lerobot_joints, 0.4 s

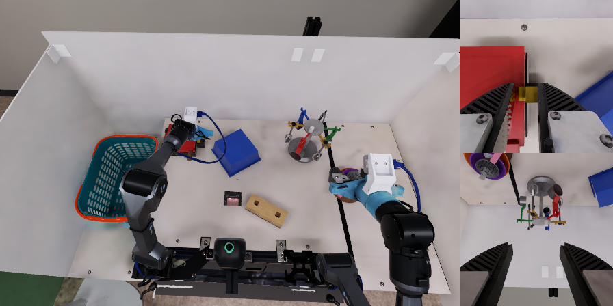R joints 3 41 -67 -4 70 3, 208 -286 483, 77 -2 -63, 1 100 -2, 63. L joints -13 112 -83 10 36 -18, 492 205 228, 51 -1 -86, -1 -100 1, 27. Camera -89 29 1077, 50 3 -86, 4 -100 -1
{"right_j1.pos": 2.8, "right_j2.pos": 41.3, "right_j3.pos": -67.3, "right_j4.pos": -3.6, "right_j5.pos": 69.9, "right_j6.pos": 3.4, "right_grip.pos": 66, "left_j1.pos": -13.1, "left_j2.pos": 111.6, "left_j3.pos": -83.1, "left_j4.pos": 9.6, "left_j5.pos": 36.0, "left_j6.pos": -18.2, "left_grip.pos": 28}

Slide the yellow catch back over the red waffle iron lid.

{"right_j1.pos": 2.8, "right_j2.pos": 41.3, "right_j3.pos": -67.3, "right_j4.pos": -3.6, "right_j5.pos": 69.9, "right_j6.pos": 3.4, "right_grip.pos": 67, "left_j1.pos": -12.5, "left_j2.pos": 110.9, "left_j3.pos": -82.2, "left_j4.pos": 10.1, "left_j5.pos": 35.2, "left_j6.pos": -18.7, "left_grip.pos": 27}
